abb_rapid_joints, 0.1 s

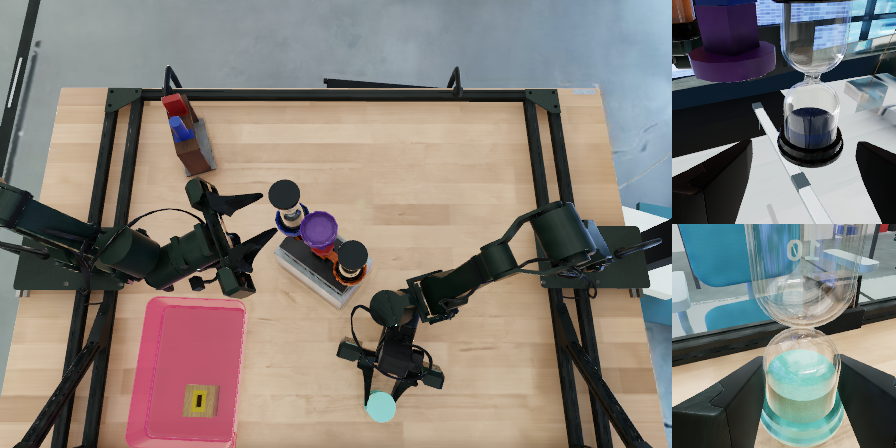R joints 20 124 49 49 -51 -23, -266 -77 42, -92 29 -27, 30 95 1, 35. L joints -16 79 21 78 -40 -168, 0 103 279, 39 -88 26, 92 40 -1, 55. Camera -226 -8 932, 31 0 -95, 0 -100 -1
T_ROB_R: MoveAbsJ [19.7,124.3,49.4,49.4,-51.5,-23.4], vmax, fine, tool0;
T_ROB_R: g_MoveTo 34.6;
T_ROB_L: MoveAbsJ [-16.5,78.6,21.3,77.8,-39.7,-168.1], vmax, fine, tool0;
T_ROB_L: g_MoveTo 54.6;

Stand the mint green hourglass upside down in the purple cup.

T_ROB_R: MoveAbsJ [19.8,121.8,49.2,47.4,-51.4,-23.4], vmax, fine, tool0;
T_ROB_R: g_MoveTo 0.0;
T_ROB_L: g_MoveTo 55.2;
